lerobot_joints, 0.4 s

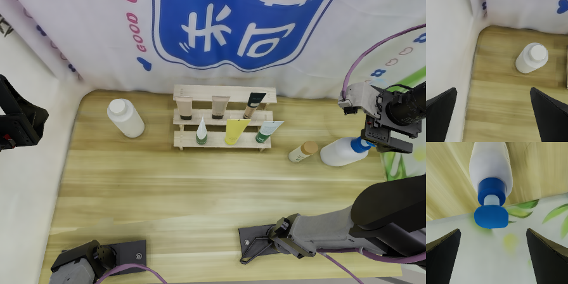R joints -41 99 98 -89 0 -106, 219 -465 202, 2 -1 -100, 91 -42 2, 78. L joints 15 58 76 -52 14 9, 275 271 315, 83 -1 -55, -1 -100 1, 87. Camera 85 -20 663, 31 -9 -95, -11 -99 6
{"right_j1.pos": -41.3, "right_j2.pos": 98.9, "right_j3.pos": 98.5, "right_j4.pos": -88.7, "right_j5.pos": -0.2, "right_j6.pos": -106.3, "right_grip.pos": 90, "left_j1.pos": 15.4, "left_j2.pos": 58.5, "left_j3.pos": 75.5, "left_j4.pos": -51.8, "left_j5.pos": 13.7, "left_j6.pos": 8.6, "left_grip.pos": 100}

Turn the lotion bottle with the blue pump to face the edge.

{"right_j1.pos": -41.6, "right_j2.pos": 95.9, "right_j3.pos": 90.5, "right_j4.pos": -81.8, "right_j5.pos": 0.0, "right_j6.pos": -107.7, "right_grip.pos": 90, "left_j1.pos": 15.4, "left_j2.pos": 58.5, "left_j3.pos": 75.5, "left_j4.pos": -51.8, "left_j5.pos": 13.7, "left_j6.pos": 8.6, "left_grip.pos": 100}
